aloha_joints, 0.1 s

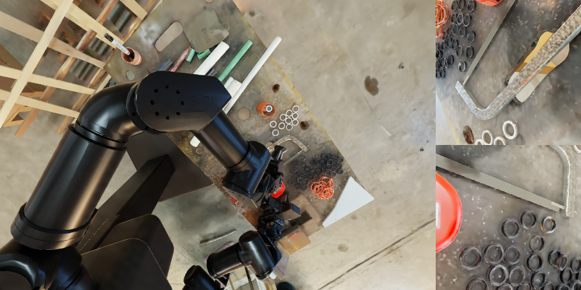R joints -6 -7 21 -102 16 67 29, 455 -103 16, 46 31 -83, 56 -83 0, 98. L joints 103 141 75 -104 -71 -19 -45, 486 55 133, 54 -25 -80, 42 91 0, 100. Camera 357 362 768, -9 -25 -96, 94 -35 0
[1.805, 2.467, 1.301, -1.810, -1.241, -0.330, -0.787, 0.94, -0.098, -0.120, 0.370, -1.786, 0.288, 1.171, 0.510, 0.91]

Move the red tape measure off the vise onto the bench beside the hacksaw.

[1.805, 2.467, 1.301, -1.810, -1.241, -0.330, -0.787, 0.94, -0.109, -0.129, 0.380, -1.838, 0.294, 1.229, 0.526, 0.92]
